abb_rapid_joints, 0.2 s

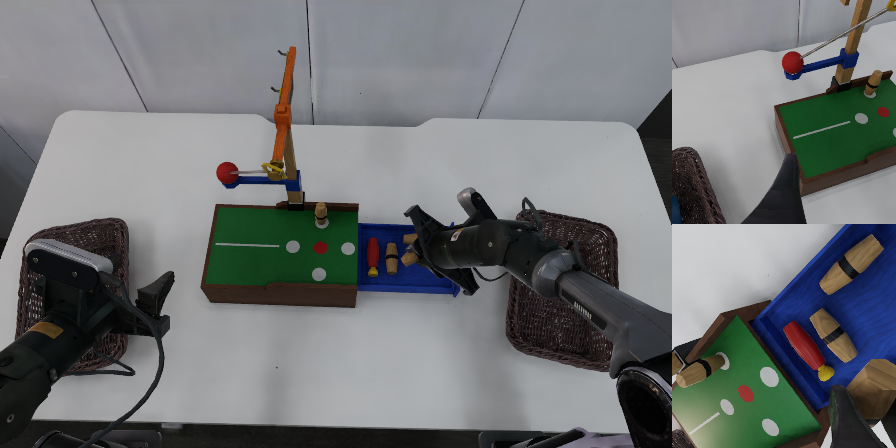R joints 18 89 -48 20 28 48, 321 -164 160, 35 33 -87, -63 -61 -48, 21. L joints -16 34 -30 -6 32 6, 219 231 320, 80 -28 -53, -33 -95 0, 70. Camera -20 -15 884, 48 -1 -88, -1 -100 1
T_ROB_R: MoveAbsJ [17.7,88.6,-47.7,19.7,27.7,47.8], vmax, fine, tool0;
T_ROB_R: g_MoveTo 21.2;
T_ROB_L: MoveAbsJ [-16.1,34.1,-30.3,-5.7,31.9,6.4], vmax, fine, tool0;
T_ROB_L: g_MoveTo 69.5;

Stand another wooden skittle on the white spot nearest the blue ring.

T_ROB_R: MoveAbsJ [23.1,84.9,-44.1,12.1,17.7,41.4], vmax, fine, tool0;
T_ROB_R: g_MoveTo 0.0;
T_ROB_L: g_MoveTo 70.3;
